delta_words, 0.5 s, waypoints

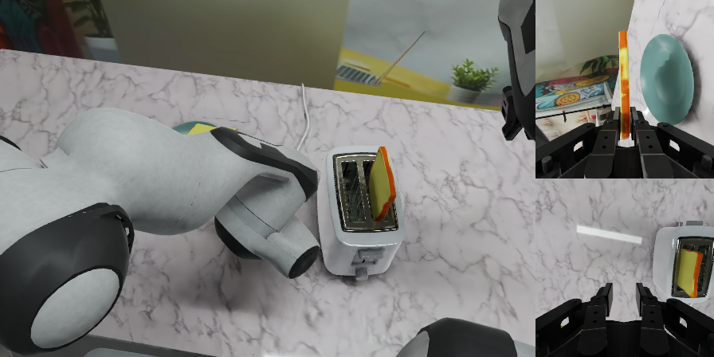R 380 546 400, -4 100 -1, -100 -4 -6, 27. L -123 797 497, -56 31 77, 13 95 -28, 10. Camera 931, 0 87 50, 100 0 0

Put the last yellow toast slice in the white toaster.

R right 0 tipaway 0 open 1 L right 112 up 122 near 50 tipnear 12 cw 24 tipleft 26 close 10
